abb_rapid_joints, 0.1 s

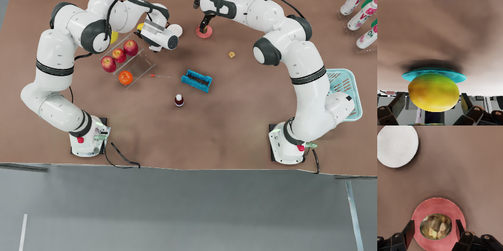R joints 35 59 -7 -66 24 127 -45, 644 -74 39, -5 23 -97, 89 -43 -15, 65. L joints -33 45 -6 -103 85 118 38, 632 279 41, 65 57 -51, -66 75 0, 87. Camera -280 -21 1177, 26 1 -96, 4 -100 0
T_ROB_R: MoveAbsJ [35.5,58.6,-7.1,-66.0,24.4,126.8,-44.8], vmax, fine, tool0;
T_ROB_R: g_MoveTo 65.4;
T_ROB_L: MoveAbsJ [-33.3,44.6,-6.4,-103.1,85.2,118.4,37.8], vmax, fine, tool0;
T_ROB_L: g_MoveTo 87.1;

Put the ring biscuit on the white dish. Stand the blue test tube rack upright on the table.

T_ROB_R: MoveAbsJ [35.3,50.4,-7.3,-75.1,24.5,127.5,-47.9], vmax, fine, tool0;
T_ROB_R: g_MoveTo 59.7;
T_ROB_L: MoveAbsJ [-34.5,38.5,-8.2,-107.2,81.9,116.1,40.0], vmax, fine, tool0;
T_ROB_L: g_MoveTo 83.5;
